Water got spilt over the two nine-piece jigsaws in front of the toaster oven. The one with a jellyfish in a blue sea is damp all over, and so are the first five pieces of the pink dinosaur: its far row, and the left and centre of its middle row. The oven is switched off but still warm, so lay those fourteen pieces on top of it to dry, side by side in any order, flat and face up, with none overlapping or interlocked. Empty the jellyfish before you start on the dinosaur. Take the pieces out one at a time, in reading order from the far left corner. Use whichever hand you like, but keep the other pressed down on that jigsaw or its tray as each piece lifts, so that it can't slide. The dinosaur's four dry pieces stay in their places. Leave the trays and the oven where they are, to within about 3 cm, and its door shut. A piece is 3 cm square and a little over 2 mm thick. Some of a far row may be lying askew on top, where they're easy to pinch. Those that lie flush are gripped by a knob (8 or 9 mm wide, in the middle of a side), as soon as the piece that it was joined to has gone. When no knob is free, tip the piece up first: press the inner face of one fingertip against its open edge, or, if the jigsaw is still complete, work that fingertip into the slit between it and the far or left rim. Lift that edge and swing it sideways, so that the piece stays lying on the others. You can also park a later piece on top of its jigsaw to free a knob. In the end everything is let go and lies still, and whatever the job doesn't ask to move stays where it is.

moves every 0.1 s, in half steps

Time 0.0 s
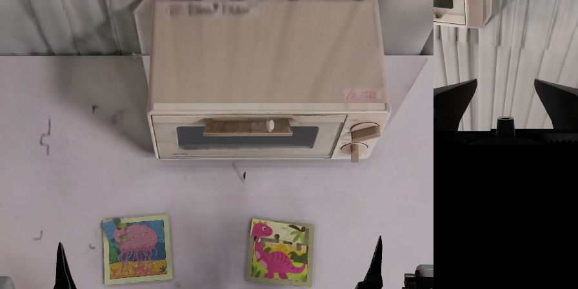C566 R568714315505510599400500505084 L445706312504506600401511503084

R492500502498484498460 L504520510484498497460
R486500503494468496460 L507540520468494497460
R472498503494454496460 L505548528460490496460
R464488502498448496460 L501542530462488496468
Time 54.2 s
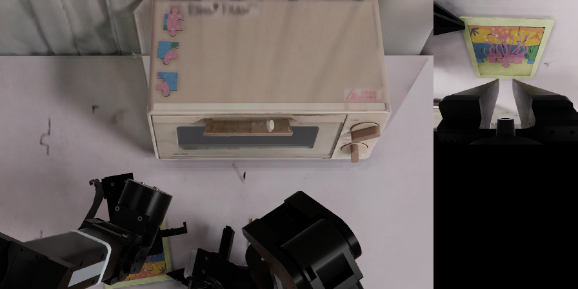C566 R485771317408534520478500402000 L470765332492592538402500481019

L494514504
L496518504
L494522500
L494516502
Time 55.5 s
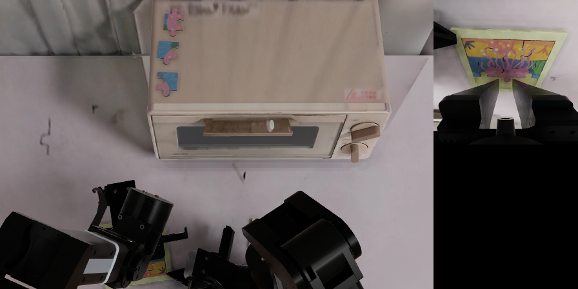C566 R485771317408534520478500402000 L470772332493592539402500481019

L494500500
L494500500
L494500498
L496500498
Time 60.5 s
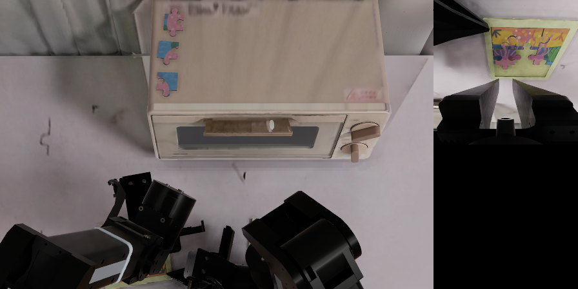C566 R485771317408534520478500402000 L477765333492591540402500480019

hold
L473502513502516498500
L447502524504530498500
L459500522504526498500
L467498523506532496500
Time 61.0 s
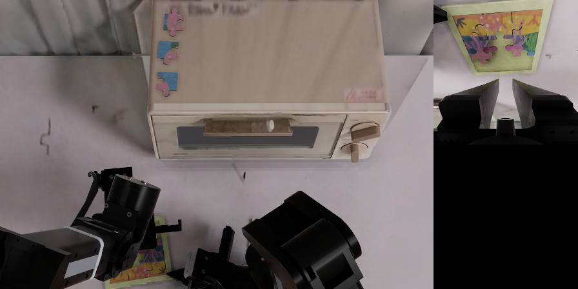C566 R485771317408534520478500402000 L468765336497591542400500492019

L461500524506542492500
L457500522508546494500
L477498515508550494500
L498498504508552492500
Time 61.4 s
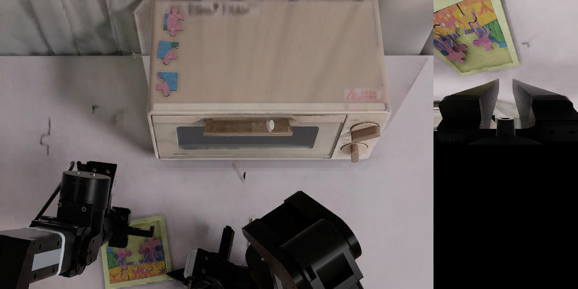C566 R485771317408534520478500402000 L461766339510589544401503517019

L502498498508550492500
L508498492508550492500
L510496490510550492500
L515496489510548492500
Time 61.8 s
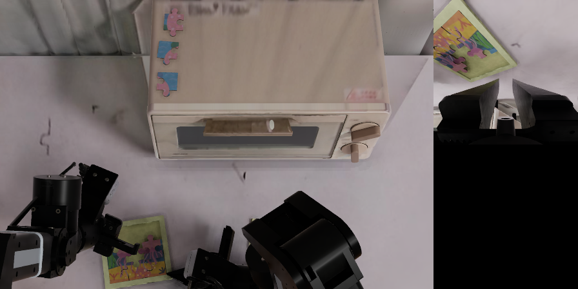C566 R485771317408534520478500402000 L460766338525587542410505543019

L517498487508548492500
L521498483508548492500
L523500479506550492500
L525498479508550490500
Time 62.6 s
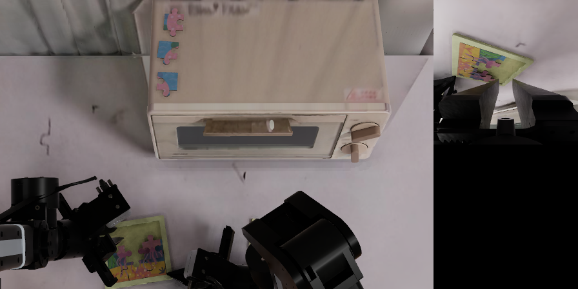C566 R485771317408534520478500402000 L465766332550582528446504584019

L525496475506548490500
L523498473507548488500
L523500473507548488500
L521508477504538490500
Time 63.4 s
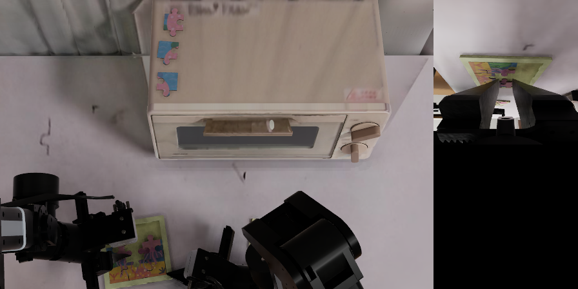C566 R485771317408534520478500402000 L468770328560579512480501598019

L510508496500504492500
L510510494500502492500
L510508498500502492500
L510504496500502492500
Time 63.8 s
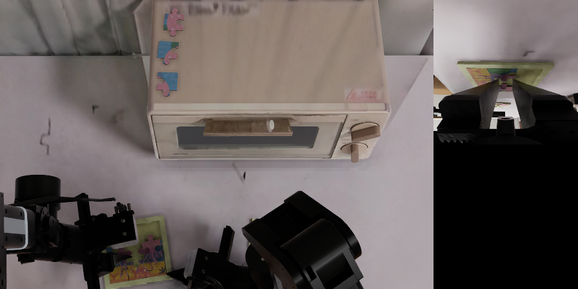C566 R485771317408534520478500402000 L469772328560579512480501598019

L508500494498502494500
L506498494
L506500494
L506500496
L506498496
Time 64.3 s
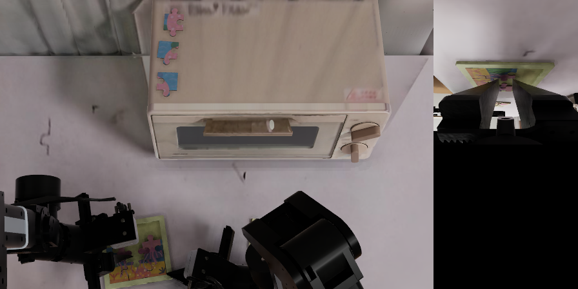C566 R485771317408534520478500402000 L469772328561578512481501598019

L504498496
L504498496
L504500496
hold
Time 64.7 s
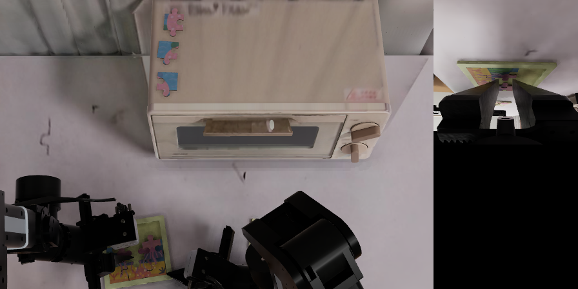C566 R485771317408534520478500402000 L469772328562578511481501598019

hold
hold
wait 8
L500500500500500500480
L500498500500500500480
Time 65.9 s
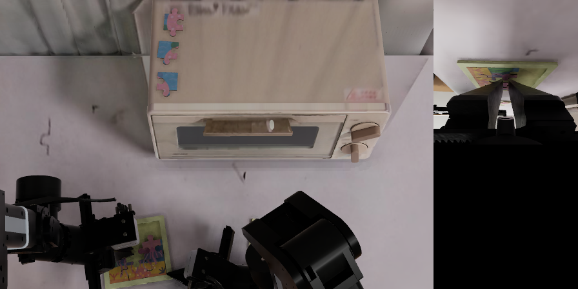C566 R485771317408534520478500402000 L470772327562577511481502598008

L498498500500500500492
L498496500502500500493
L498490500502500500493
L500486500
L500486500
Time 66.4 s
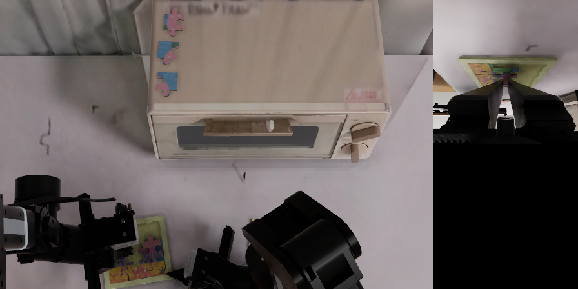C566 R485771317408534520478500402000 L470770327562577511481501598007

L498486500
L498490500
L500494502
L500498502
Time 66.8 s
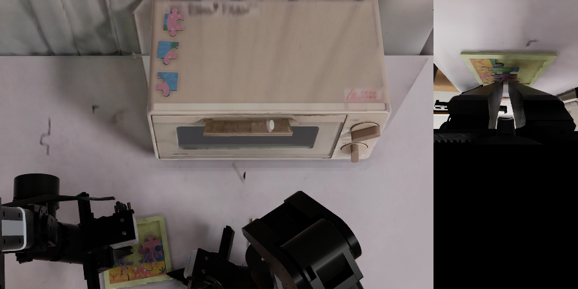C566 R485771317408534520478500402000 L470769327562577511481501598007

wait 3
L500474502
L500450502
L513428521500484500493
L530418537498466500493
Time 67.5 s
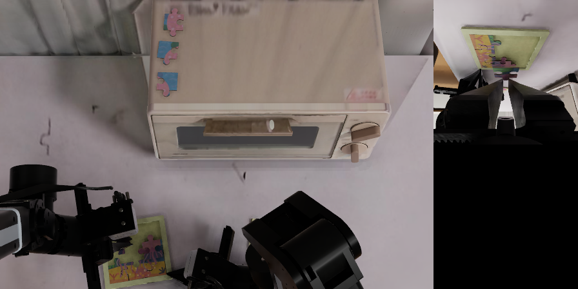C566 R485771317408534520478500402000 L471758329562577515476500597007

L538414548498456500493
L534416552496452500493
L532416553496450502493
L533412558498450502493
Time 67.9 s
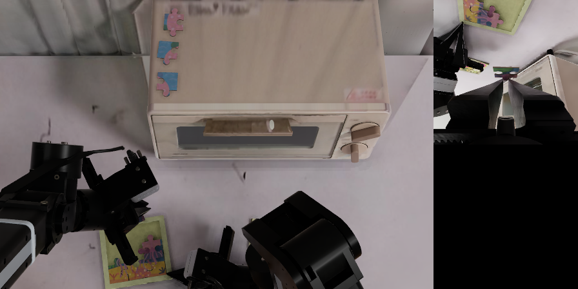C566 R485771317408534520478500402000 L479742338556577530452501587007

L533412558498450502493
L529414557498450500493
L527420559498448500493
L527426563500448502493
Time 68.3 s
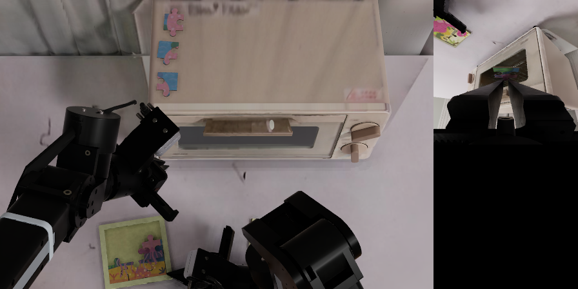C566 R485771317408534520478500402000 L486726348545578544429502570007

L525438573500448502493
L521448579500450502493
L514462581500452502493
L513472579502454500493
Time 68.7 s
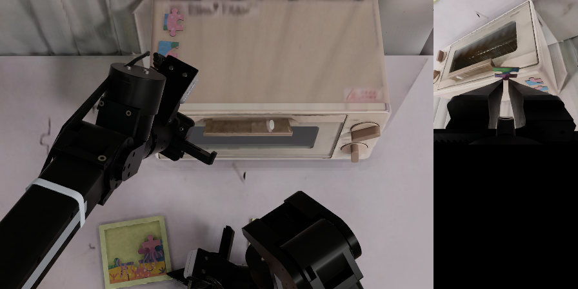C566 R485771317408534520478500402000 L492717361531578554413501549007

L507484560502464500493
L505490564502468502493
L507490574502466502493
L503494560504472502493
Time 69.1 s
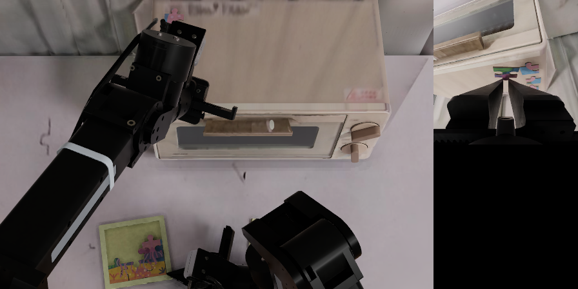C566 R485771317408534520478500402000 L494716373520579558405501532007

L501498558504472502493
L503498572504468502493
L501498560504472502493
L501502558502472502493
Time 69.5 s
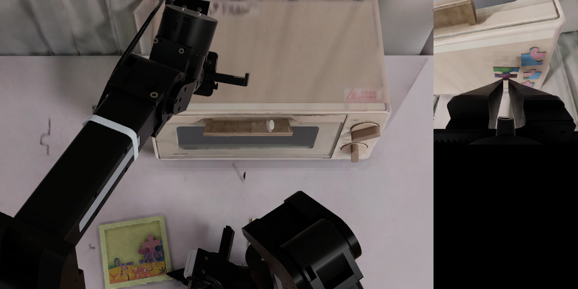C566 R485771317408534520478500402000 L496716383511579560401501517007

L505498570504468502493
L502502556504474502493
L496516536502480504493
L496518536502482502493
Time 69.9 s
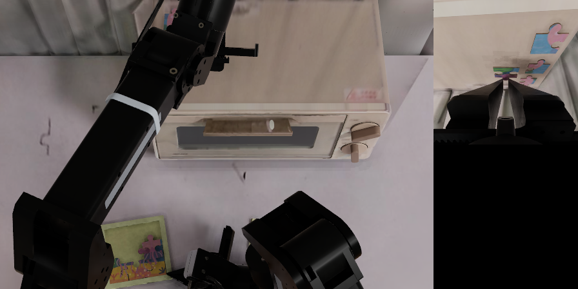C566 R485771317408534520478500402000 L498717392504579561400501505007

L495524528504486502493
L493530514502490502493
L494514510506494502493
L495502512508494502493
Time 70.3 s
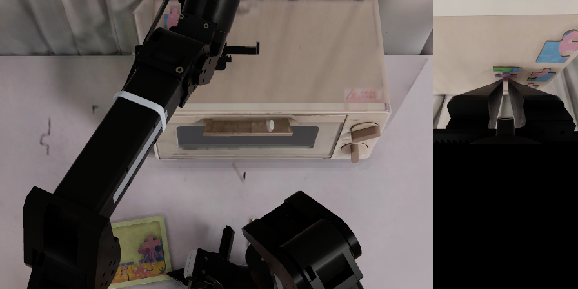C566 R485771317408534520478500402000 L498721394502579561400501502007

L494502510504496502514
L494500508504496504513
L494494508504496502510
L494486508504496502500
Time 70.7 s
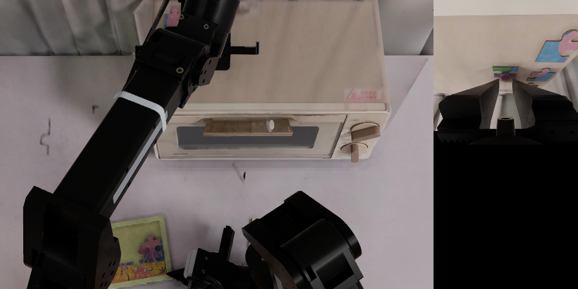C566 R485771317408534520478500402000 L498721394501579561400501501019

L496462508
L496444506
L494460504
L494490500
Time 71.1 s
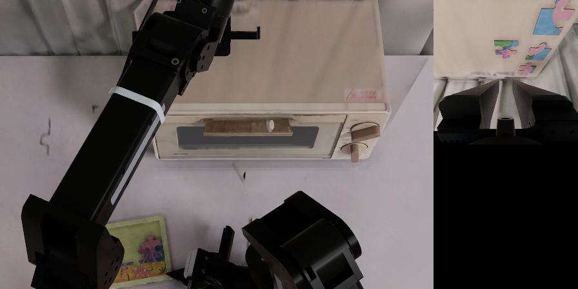C566 R485771317408534520478500402000 L498713394502578563400501501019

L496508502
L498506504
L498500504
L498496506
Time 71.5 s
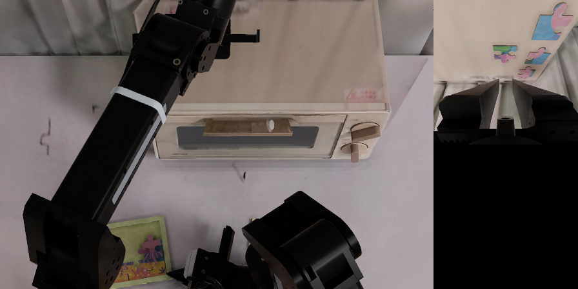C566 R485771317408534520478500402000 L498714394501579562400500501019

L498496506
L498498504
hold
hold
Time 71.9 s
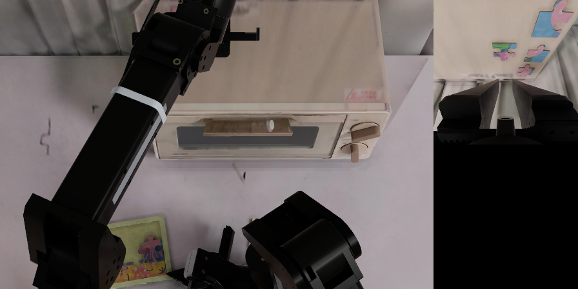C566 R485771317408534520478500402000 L497713395500578563400500500019

hold
hold
L495500470498498500500
L493498440494496500500
L495486432
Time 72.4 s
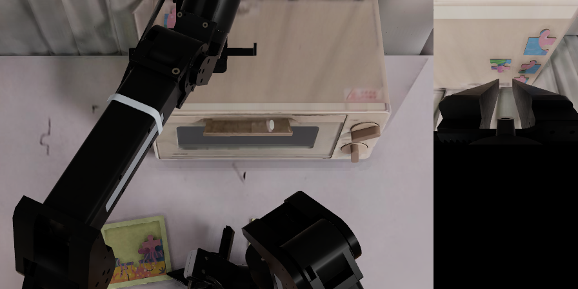C566 R485771317408534520478500402000 L496715387498580560400499499019

L495480434500496498500
L491488430498494498500
L489492429496494498500
L489496429496494498500
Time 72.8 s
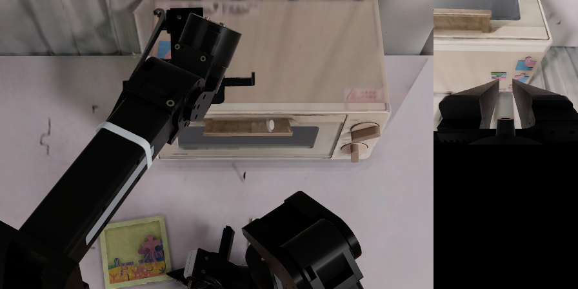C566 R485771317408534520478500402000 L494713373497582558400500496019

L487502427496494498500
L487504431496494500500
L485514435496494498500
L481522435494494498500
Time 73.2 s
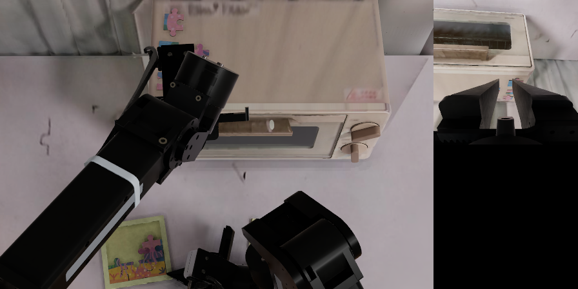C566 R485771317408534520478500402000 L491716360496584554400500492019

L481526439494494498500
L480534445496494498500
L480542449496494498500
L478544455496494500500
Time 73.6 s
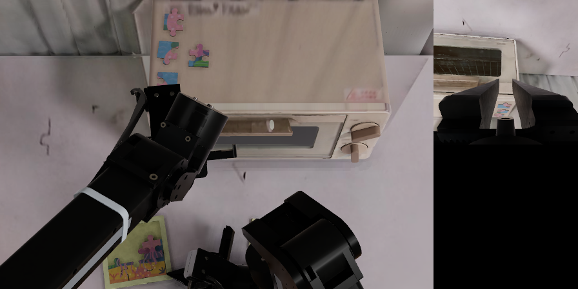C566 R485771317408534520478500402000 L487724349494586550401500489019

L478548461496494500500
L477552467498496498500
L477554469496496498500
L477554471496496498500
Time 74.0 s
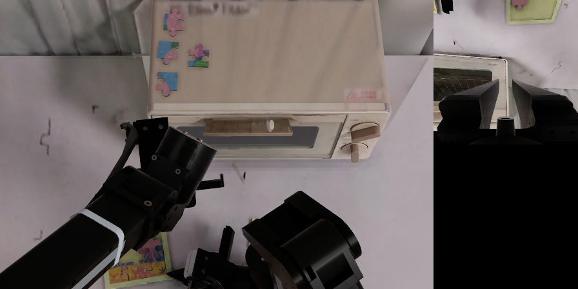C566 R485771317408534520478500402000 L483736342492588547401498486019

L479556471496496496500
L479556469496496496500
L483558473496496496500
L485564477496496496500
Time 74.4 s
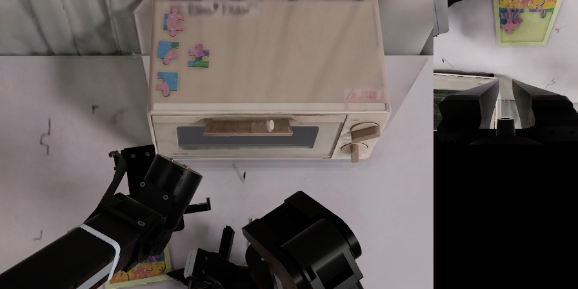C566 R485771317408534520478500402000 L478748336491589544401498483019

L487564479496496496500
L493564486496496496500
L498560494496496496500
L500554496496496496500
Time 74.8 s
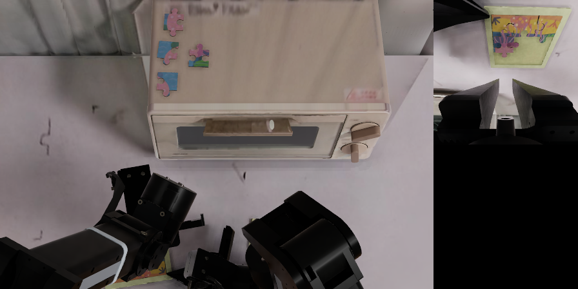C566 R485771317408534520478500402000 L476760334490591541402498480019

L500544496
L500524496
L502518498
L502518498
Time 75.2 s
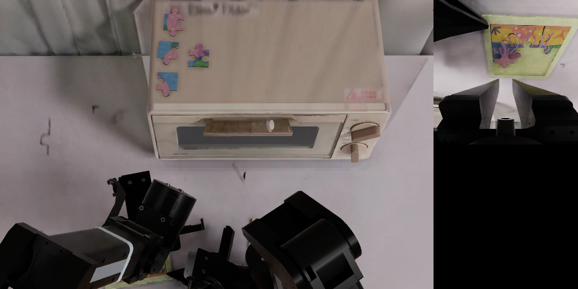C566 R485771317408534520478500402000 L476766334491591541402499479019

L500522496
L500518496
L500516496
L500514496
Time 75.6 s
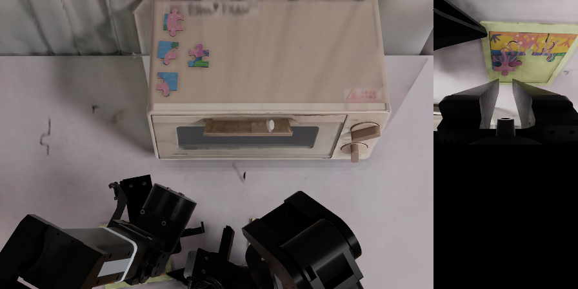C566 R485771317408534520478500402000 L476769334491591541402499479019

L500516496
L500514496
L500508496
L500502496
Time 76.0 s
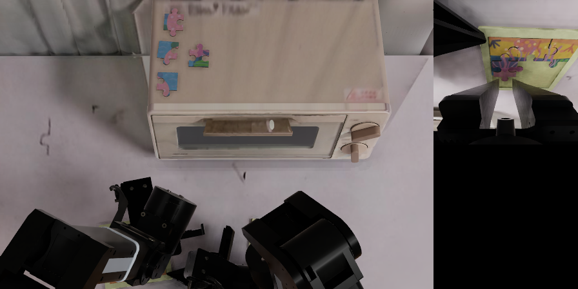C566 R485771317408534520478500402000 L476772334491591541402499479019

L500500496
L500500494
L500500494
L500500496
hold
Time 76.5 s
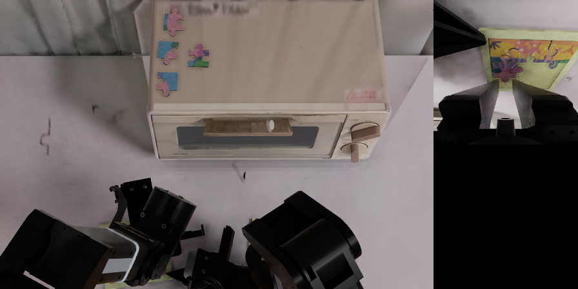C566 R485771317408534520478500402000 L477772334491591540402500479019

hold
hold
L498500498498500502481
L498500500498500502481
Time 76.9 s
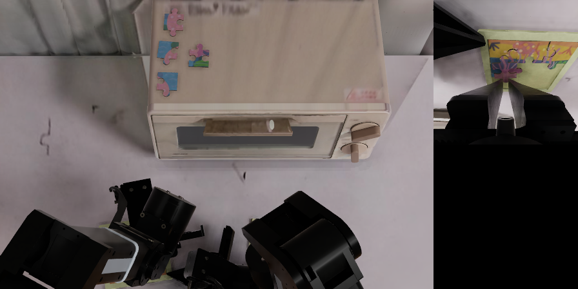C566 R485771317408534520478500402000 L476772333491591540402499479008

L500498502500500500492
L502496506500500500493
L502486504500500500493
L502478504
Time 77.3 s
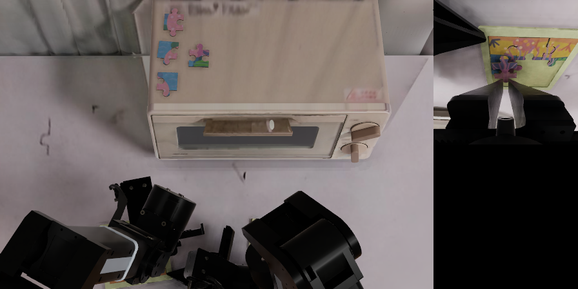C566 R485771317408534520478500402000 L476770334491591540402499479007

L500484502
L500494500
hold
hold
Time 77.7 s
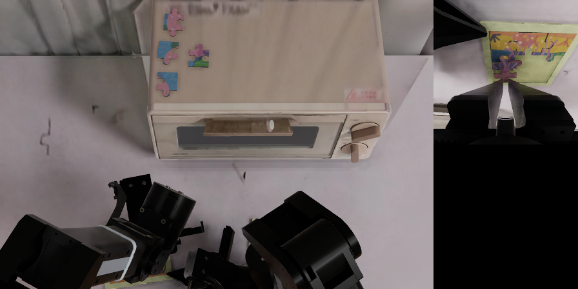C566 R485771317408534520478500402000 L476769334491591540402499479007

hold
L500476500
L500452500
L519422517504502500493
L537408530506506500493
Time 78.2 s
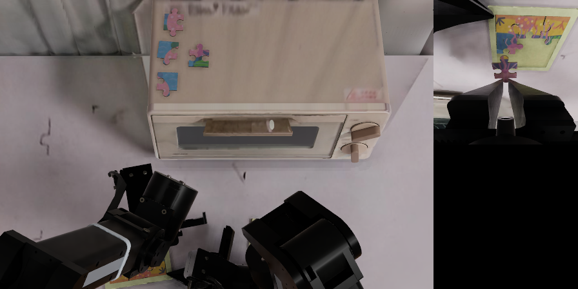C566 R485771317408534520478500402000 L479758336492591541402500481007

L544398536506506502493
L540400536506506504493
L539402534506506504493
L539402534506506504493
